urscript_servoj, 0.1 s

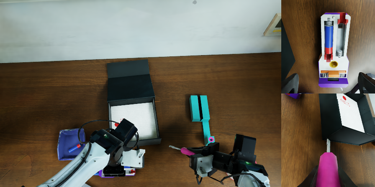R joints -16 74 30 -24 -55 -108, 258 -180 112, 43 73 -53, 81 -5 59, 21. L joints -36 94 65 -60 -1 55, 237 84 94, 1 1 -100, -100 2 -1, 65. Camera 60 -7 941, 47 0 -88, -3 -100 -1
servoj([-0.2870, 1.2963, 0.5169, -0.4137, -0.9574, -1.8830]) # right
rq_move(203) # right
servoj([-0.6274, 1.6473, 1.1338, -1.0422, -0.0225, 0.9620]) # left
rq_move(92) # left

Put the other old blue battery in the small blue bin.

rq_move(237) # right
servoj([-0.6627, 1.6865, 1.1019, -0.9924, -0.0092, 0.9351]) # left
rq_move(91) # left
